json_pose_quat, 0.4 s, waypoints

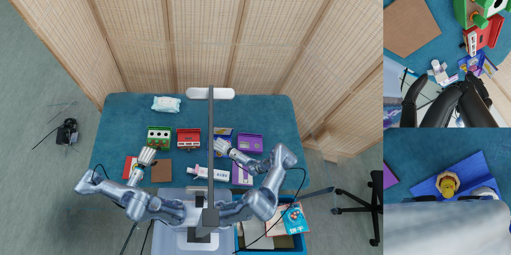R 397 -138 70, 8 -5 -100, 50 87 0, 31, tips -8 97 115, -25 121 141, -25 80 84, -39 82 69, -57 80 62. L 308 234 170, 17 -67 -72, 87 -24 43, 62, tips 32 85 127, 56 135 144, 46 80 85, 53 84 62, 67 80 48. Camera -134 30 1366, 47 1 -88, 3 -100 0
{"right": {"position": [0.397, -0.138, 0.070], "rotation": [0.044, 0.259, 0.965, -0.013], "gripper": 0.031, "thumb": [-0.008, 0.097, 0.115], "index": [-0.025, 0.121, 0.141], "middle": [-0.025, 0.080, 0.084], "ring": [-0.039, 0.082, 0.069], "little": [-0.057, 0.080, 0.062]}, "left": {"position": [0.308, 0.234, 0.170], "rotation": [0.352, 0.779, 0.505, -0.118], "gripper": 0.062, "thumb": [0.032, 0.085, 0.127], "index": [0.056, 0.135, 0.144], "middle": [0.046, 0.080, 0.085], "ring": [0.053, 0.084, 0.062], "little": [0.067, 0.080, 0.048]}}

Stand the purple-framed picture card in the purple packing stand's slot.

{"right": {"position": [0.371, -0.170, 0.089], "rotation": [-0.018, 0.351, 0.936, 0.028], "gripper": 0.037, "index": [-0.025, 0.120, 0.141]}, "left": {"rotation": [0.352, 0.779, 0.505, -0.119], "gripper": 0.067, "thumb": [0.032, 0.085, 0.126], "index": [0.057, 0.134, 0.144]}}
